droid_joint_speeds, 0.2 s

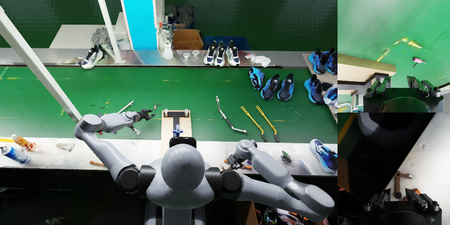R joints -151 13 97 135 -16 0 -77, 195 -354 78, -2 2 -100, 83 56 0, 33. L joints 144 42 -66 -84 98 13 -8, 620 192 58, 59 -53 -61, 75 64 17, 35. Camera -192 33 1330, 54 2 -84, 3 -100 -1

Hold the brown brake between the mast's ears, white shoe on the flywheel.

[0.00, 0.00, 0.00, 0.00, 0.00, 0.00, 0.00, 0.65, 0.19, 0.15, -0.21, -0.05, -0.60, -0.28, 0.54, 0.62]
